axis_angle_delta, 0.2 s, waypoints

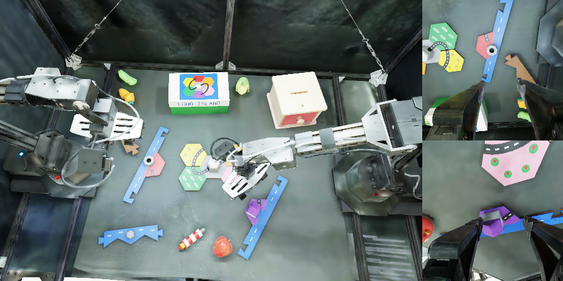R -56 -89 75, -11 -9 -99, 71 -70 -2, 50. L 1 249 250, 0 0 -100, 3 100 0, 40. Camera -271 19 890, 41 1 -91, 5 -100 1

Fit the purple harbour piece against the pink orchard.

right position: -1.6 -0.9 0.8; rotation: 0.36 -0.28 0.89 5.1; gripper: 5.5
left position: 0.0 0.0 0.0; rotation: -0.43 -0.57 0.70 0.1; gripper: 4.0
